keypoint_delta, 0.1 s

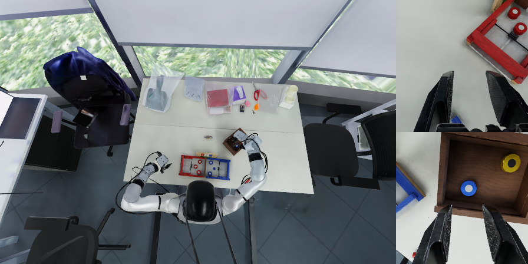R 278 1001 259, -18 97 15, 66 1 75, 33. L -169 1031 159, 56 71 43, 61 -1 -79, 37. Camera 1122, 1 95 32, 100 -1 0

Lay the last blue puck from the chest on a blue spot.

R501507503502500506497500499 L500500500503500497497500504
